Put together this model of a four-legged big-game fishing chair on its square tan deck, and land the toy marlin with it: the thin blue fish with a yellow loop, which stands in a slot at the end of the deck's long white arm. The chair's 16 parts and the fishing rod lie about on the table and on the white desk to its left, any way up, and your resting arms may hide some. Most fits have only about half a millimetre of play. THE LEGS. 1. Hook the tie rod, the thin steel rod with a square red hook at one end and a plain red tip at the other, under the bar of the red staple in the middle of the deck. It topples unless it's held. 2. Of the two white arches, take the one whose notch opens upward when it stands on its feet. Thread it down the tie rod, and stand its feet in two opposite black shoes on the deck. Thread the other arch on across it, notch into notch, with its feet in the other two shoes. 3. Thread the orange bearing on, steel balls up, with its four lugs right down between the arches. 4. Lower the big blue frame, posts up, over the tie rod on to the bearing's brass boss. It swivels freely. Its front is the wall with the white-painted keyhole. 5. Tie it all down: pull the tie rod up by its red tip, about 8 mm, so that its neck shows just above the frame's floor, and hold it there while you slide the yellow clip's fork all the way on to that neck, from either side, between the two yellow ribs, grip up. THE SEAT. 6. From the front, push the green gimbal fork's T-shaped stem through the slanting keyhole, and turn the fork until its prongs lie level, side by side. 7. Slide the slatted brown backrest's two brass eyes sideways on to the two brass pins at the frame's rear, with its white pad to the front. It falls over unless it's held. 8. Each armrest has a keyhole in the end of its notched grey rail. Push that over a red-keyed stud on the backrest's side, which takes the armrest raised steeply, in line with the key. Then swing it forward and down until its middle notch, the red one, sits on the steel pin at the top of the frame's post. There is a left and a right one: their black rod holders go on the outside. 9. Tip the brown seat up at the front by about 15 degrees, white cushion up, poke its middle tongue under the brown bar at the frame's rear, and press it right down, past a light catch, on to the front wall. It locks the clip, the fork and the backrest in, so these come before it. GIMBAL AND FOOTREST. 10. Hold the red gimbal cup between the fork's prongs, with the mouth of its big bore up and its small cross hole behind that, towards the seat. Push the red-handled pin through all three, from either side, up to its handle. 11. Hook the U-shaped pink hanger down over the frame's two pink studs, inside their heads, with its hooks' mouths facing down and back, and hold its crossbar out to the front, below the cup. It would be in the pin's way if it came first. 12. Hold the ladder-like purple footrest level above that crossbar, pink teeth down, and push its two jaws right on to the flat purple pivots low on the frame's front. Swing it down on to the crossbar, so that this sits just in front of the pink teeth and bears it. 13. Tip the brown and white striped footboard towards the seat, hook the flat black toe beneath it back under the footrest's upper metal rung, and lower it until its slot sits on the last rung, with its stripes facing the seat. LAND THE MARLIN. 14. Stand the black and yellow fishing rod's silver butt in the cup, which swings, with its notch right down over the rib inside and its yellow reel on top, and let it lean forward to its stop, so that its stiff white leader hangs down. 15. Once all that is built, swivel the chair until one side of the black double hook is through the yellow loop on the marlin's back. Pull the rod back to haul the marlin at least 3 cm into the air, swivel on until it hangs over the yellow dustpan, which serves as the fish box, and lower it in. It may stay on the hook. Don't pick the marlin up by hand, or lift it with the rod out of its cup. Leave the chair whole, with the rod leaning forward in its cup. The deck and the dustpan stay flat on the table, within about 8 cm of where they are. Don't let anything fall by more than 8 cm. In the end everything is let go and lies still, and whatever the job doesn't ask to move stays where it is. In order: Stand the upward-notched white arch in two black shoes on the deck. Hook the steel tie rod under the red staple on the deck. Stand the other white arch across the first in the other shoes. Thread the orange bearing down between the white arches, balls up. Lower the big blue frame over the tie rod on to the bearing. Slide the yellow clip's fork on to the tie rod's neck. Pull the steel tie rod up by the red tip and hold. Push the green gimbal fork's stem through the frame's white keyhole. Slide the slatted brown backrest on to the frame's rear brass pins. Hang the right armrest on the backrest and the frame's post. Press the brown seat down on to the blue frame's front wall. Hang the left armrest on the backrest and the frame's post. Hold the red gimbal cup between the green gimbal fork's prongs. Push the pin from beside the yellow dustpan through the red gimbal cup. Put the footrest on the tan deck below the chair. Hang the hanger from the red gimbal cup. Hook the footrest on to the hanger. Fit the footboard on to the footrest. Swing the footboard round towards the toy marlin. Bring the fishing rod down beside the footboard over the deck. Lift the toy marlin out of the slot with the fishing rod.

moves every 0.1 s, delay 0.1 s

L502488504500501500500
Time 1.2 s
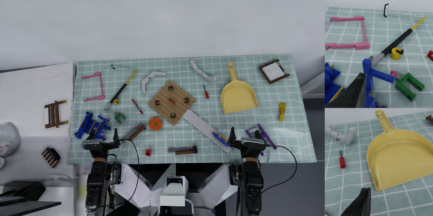C572 R577728295509538592599509487100 L419728298495535593600499506100

L505476507499503500500
L510458517499505500460
L514445525500507500460
L519441533501509500460
L523442539501509500472
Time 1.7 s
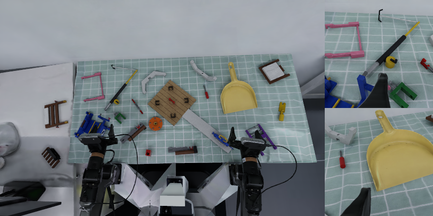C572 R577729295509538592599509487100 L422714303499540592600500501053

L528447543501510500484
L531451546501510500495
L531461543502508500500
L530468539502507500500
L529473536502506500500
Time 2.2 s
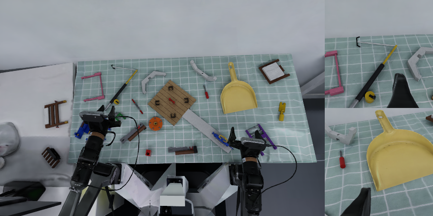C572 R577729295509538592599509487100 L432699318509541591599500490038

L531477535501507500500
L533480535501507500500
L535482534501507499500
L536484533502507499500
L538486532502507499500
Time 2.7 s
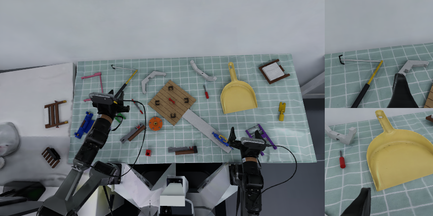C572 R577729295509538592599509487100 L444692333516543589598501482038

L539488532502507499500
L540491531501507499500
L541492530501507499500
L542493529501508499500
L543496527501508499500
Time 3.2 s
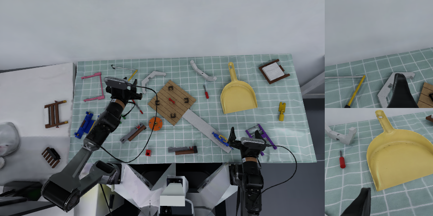C572 R577729295509538592599509487100 L457692344522544587597502475038

L544498525501508499500
L545500524501507499500
L546502522501507499500
L546503521502507499500
L546505520501507499500
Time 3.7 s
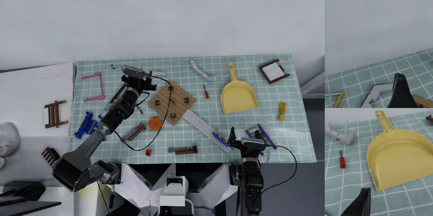C572 R577729295509538592599509487100 L474694355529545584594502466038

L546507518501507499500
L547508516501508499500
L547509515501508499500
L547510513501508499500
L547512512501507499500
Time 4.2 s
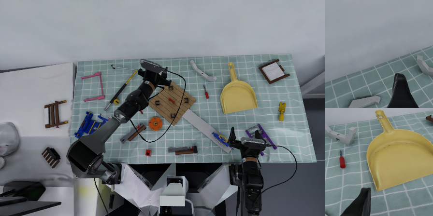C572 R577729295509538592599509487100 L489700362535546581591502460038

L547513510501507499500
L547514509501507498500
L547515507500507498500
L547516506500507498500
L546518503500507499500
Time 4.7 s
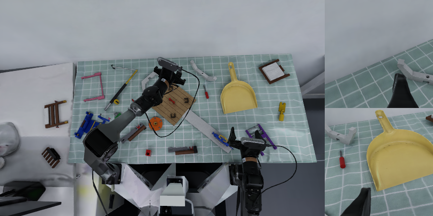C572 R577729295509538592599509487100 L507709366541547578588502452038

L545519502500507499500
L545519501500507499500
L544520499500507499500
L544521497500507498500
L543522496500507498500
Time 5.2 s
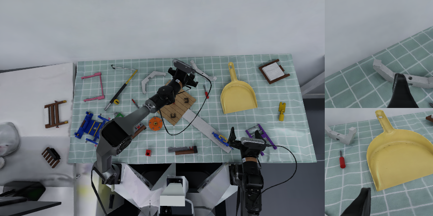C572 R577729295509538592599509487100 L523720367546549574584502446038

L543523495500507498500
L542523494500507499500
L541524493500507499500
L539524492500507499500
L535522492500506499500
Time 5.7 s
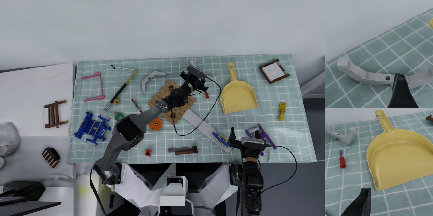C572 R577729295509538592599509487100 L537732366552550569580501440038

L530519492501505499500
L526514493501505498500
L520507494501504498500
L517504495500503498500
L515503496500503498500
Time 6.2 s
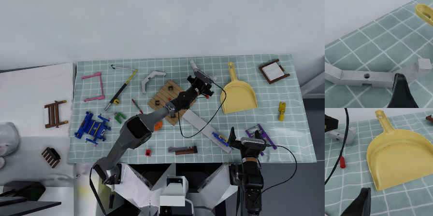C572 R577729295509538592599509487100 L543740364554551567577502436038

L515504496501503498500
L514505495
L513504495
L513503495
L513501496500502499500
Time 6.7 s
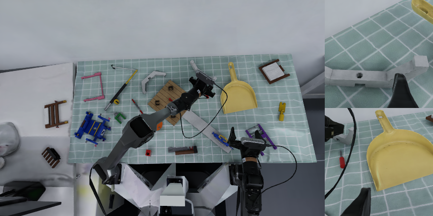C572 R577729295509538592599509487100 L546744364555551566576501435038

L512500496
L510499496
L508497496
L507496497
L507496497
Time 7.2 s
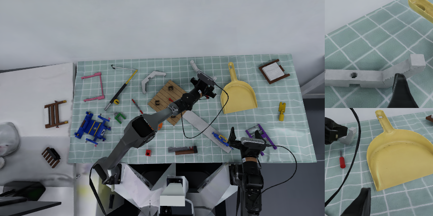C572 R577729295509538592599509487100 L548745364556551566576501435038

L507496497
L506496497
L505497497
L503498498
L502498499
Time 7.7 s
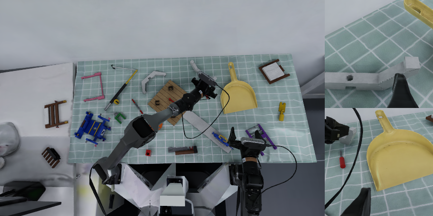C572 R577729295509538592599509487100 L549745363557550565575501434038

hold
hold
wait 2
L502502505
L504502509501500500500
L506505513
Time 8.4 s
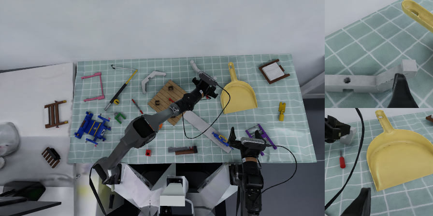C572 R577729295509538592599509487100 L551744363557550565575500434038

L505507515
L502506513
L499506513500499500500
L499505512
L499505513
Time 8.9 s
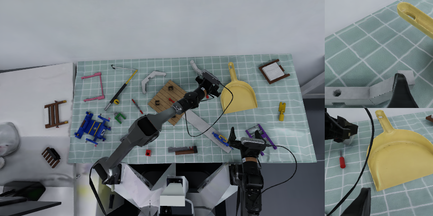C572 R577729295509538592599509487100 L555747366559549564574500432038

L498504511
L498505510
L499505510
L500506510
L498505509
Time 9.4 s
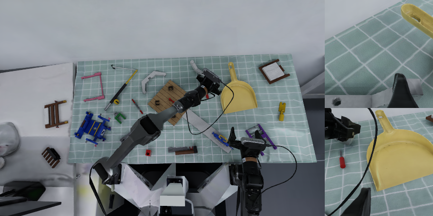C572 R577729295509538592599509487100 L556748368559549565574500433038

L496503507500499500462
L495501506500499500462
L495500505500499500477
L495500505500499500485
L495501505500499500485
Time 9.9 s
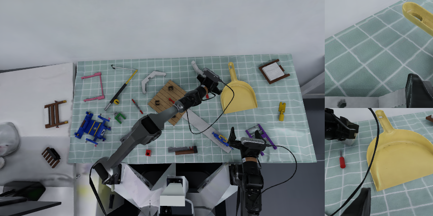C572 R577729295509538592599509487100 L557749369559549565574500433015

L496500504500500500485
L497500503
L498501502
hold
hold
hold
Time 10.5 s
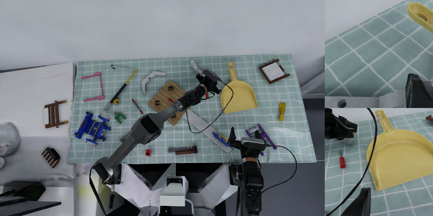C572 R577729295509538592599509487100 L556749370558549565574500433015

hold
R497493503503497498500 L497490498499499500490
R494487506505495496500 L494479497499498500490
R491475511510492491460 L484464498494494497490
R489467514513490487460 L476450499491491494490
R488461515514489484460 L471445498488489491490
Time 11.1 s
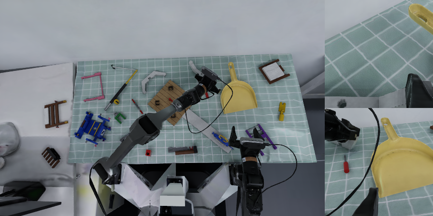C572 R575724297505531595600502494067 L552743369557552564577494436015

R488458515515489483472 L468447498486488489490
R489457514515490481484 L468454494484488489490
R490457512516491480495 L469460491483489489490
R491459511515492478500 L471463487483491489490
R490460510515493478500 L473464484483492488490
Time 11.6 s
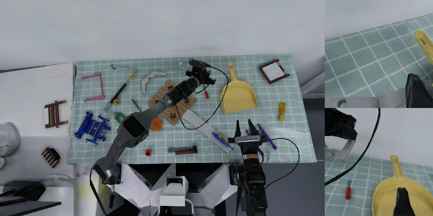C572 R571711302498514599598481505039 L541726368554556562584472453015

R490462510514494477500 L476465481483493487490
R489463509514494477500 L478465479483494487490
R488464508514494477500 L479465477482495487490
R487465507513494477500 L481465475482496486490
R486467507513495476500 L483465472483497486490
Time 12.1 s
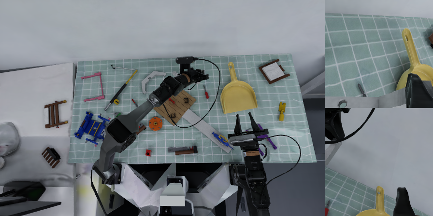C572 R568698305493499600588452506039 L531713360559561553580448471015

R485469507513495476500 L484465470483498485490
R485471506513495476500 L486464468484499485490
R485472506512495477500 L487463467484500484490
R489479504509497484500 L492473476489500489490
R489481504508497484500 L493473476490501489490
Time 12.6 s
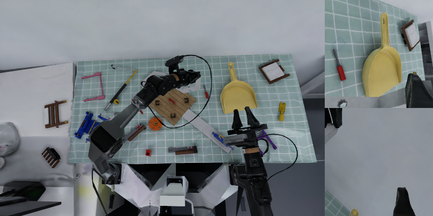C572 R562686307483486598566425501039 L525698349570558542567426491015

R489482504509497483500 L492472473489501488490
R490484504508497485500 L494475476490502490490
R488483504508497484500 L494471474490502488490
R486483504509497482500 L493468472490503487490
R489486504507497486500 L495474475492503489490
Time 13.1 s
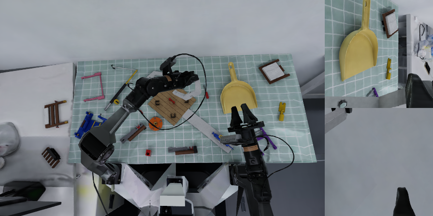C572 R558681309476481595549413495039 L522688340578552534555416502015

R488486504508497484500 L496474477493503490490
R486486505509497482500 L496476477493503490490
R482485505511496478500 L497483483495503493490
R481486505511496476500 L499488488497502496490
R480487504511496476500 L500494493
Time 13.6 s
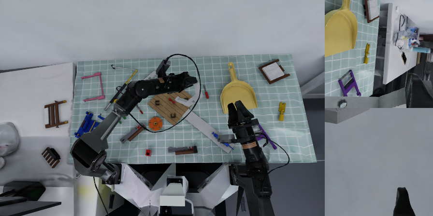C572 R552677310467477592525404486039 L520680334584545530545411508015

R480489504511496477500 L500497494
R480492505511495477500 L500497495
R479494505511495477500 L500496495
R479496504511494477500 L500497495
R481497504510495477500 L501497497
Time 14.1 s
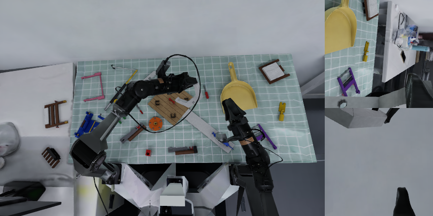C572 R545674311456478587498403474039 L520680334585545529545411508015

R480499504510494477500 L501497499
R482501504510494477500 L501499500
R482504504510493477500
R483506504509493477500
R484508505509493477500
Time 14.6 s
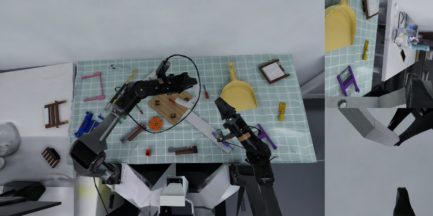C572 R537675312441484579469414459039 L520680333585545528545411508015

R485509505509493477500
R487512505509492477500
R488513504509492478500
R489516504509491478500
R490517504508491478500
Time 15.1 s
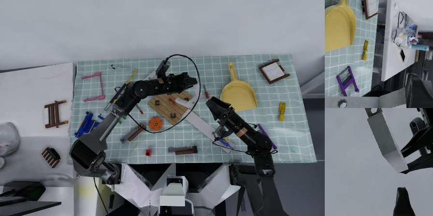C572 R531680313430496571450432446039 L520679333585545528544411508015

R492519504508491477500
R494519504507491479500
R497514504505494485500
R498512504504494487500
R499511504504495489500
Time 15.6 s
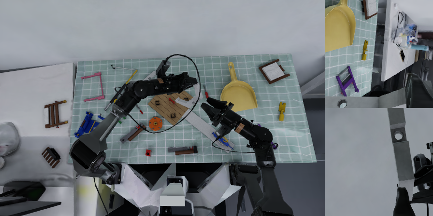C572 R528687314423510563441452435039 L520679333585545528544411508015

R499511504503495490500
R500509503503496492500
R500508504502497493500
R499508504502497493500
R499508505502497493500
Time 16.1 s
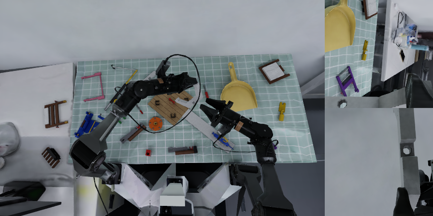C572 R528690314421516559440460431039 L520679333585545528544411508015

R499507505502497494500
R500504504501498496500
R500502503
R499501503
R499500503
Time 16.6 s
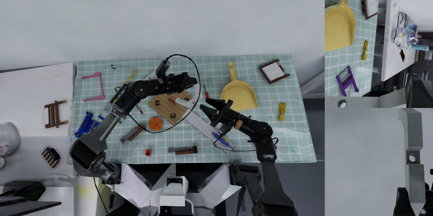C572 R528692315421520558439465429039 L520679333585545528544411508015

R500500503
R500500502
hold
hold
hold
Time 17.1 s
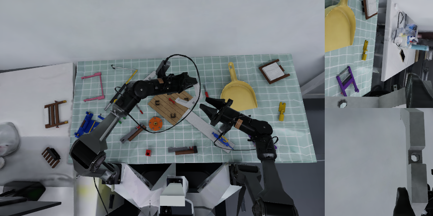C572 R528692316421520558439465429039 L520679333585545528544411508015

hold
R494504504
R489506508499499499500
R490506509
R492503510
R493502510
R493500509
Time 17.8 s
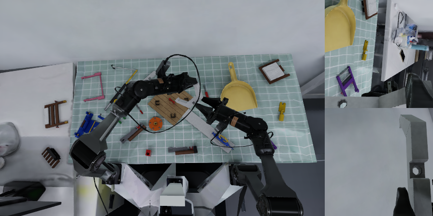C572 R523695318419522555441465427039 L520679333585545528544411508015

R496500508
R497499507
R496500508
R495500508
R495501508
